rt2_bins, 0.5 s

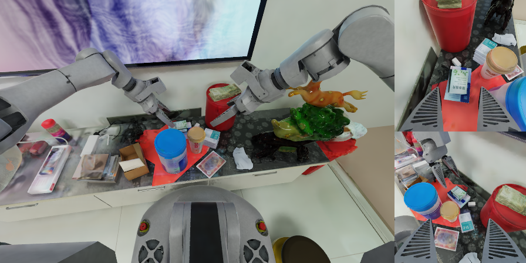R 480 -71 274, 32 48 -82, 83 -56 0, 119. L 577 155 148, 15 -47 -87, -95 -32 1, 89. Base. Head 0 51. Camera 41 25 705, 63 0 -78, 0 -100 0

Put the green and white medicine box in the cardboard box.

0 128 128 128 128 128 128 3 135 121 121 128 128 116 65 128 128 128 128 128
